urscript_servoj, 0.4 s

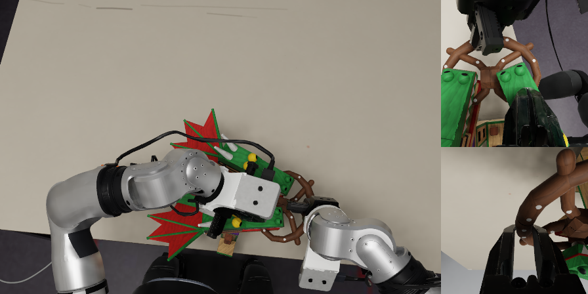R joints -112 -97 79 -28 -2 -43 76, 235 -173 209, 42 0 -91, 1 100 1, 15. L joints -112 38 -57 -2 -72 62 -49, 200 -85 247, -20 -67 -72, -96 27 1, 0. Camera 99 -30 919, 30 3 -95, 9 -100 0
servoj([-1.9493, -1.6956, 1.3798, -0.4958, -0.0409, -0.7456, 1.3305]) # right
rq_move(210) # right
servoj([-1.9463, 0.6694, -0.9905, -0.0411, -1.2594, 1.0835, -0.8612]) # left
rq_move(255) # left

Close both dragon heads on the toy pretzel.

servoj([-1.9502, -1.6884, 1.3816, -0.4832, -0.0314, -0.7533, 1.3377]) # right
rq_move(154) # right
servoj([-1.9466, 0.6694, -0.9914, -0.0408, -1.2589, 1.0835, -0.8612]) # left
